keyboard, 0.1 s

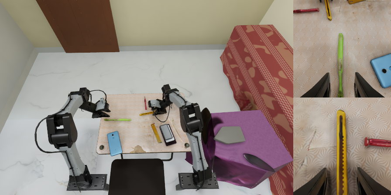R 37 969 521, -63 77 -12, -20 -1 98, 41. L -260 869 459, 72 69 1, 1 0 -100, 33. Camera 983, -1 83 55, 100 1 0

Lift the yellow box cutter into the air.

R> x5 L> d3 f1 w1
